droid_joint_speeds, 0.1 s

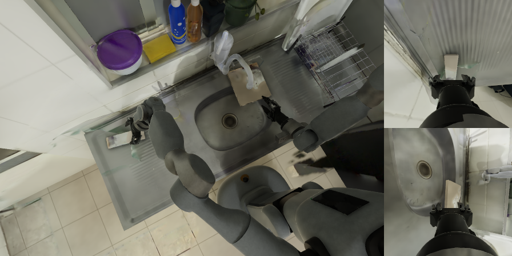R joints -154 -68 59 117 79 -36 74, 497 -147 42, 86 1 -51, 51 -1 86, 63. L joints 152 64 -54 -45 -21 10 56, 650 526 55, 11 55 -83, -98 20 0, 87. Camera 362 340 1076, 17 -10 -98, -46 -89 1

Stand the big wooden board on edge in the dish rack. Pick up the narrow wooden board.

[0.15, -0.36, -0.30, -0.09, 0.30, 0.44, 0.01, 0.37, 0.00, 0.00, 0.00, 0.00, 0.00, 0.00, 0.00, 0.14]
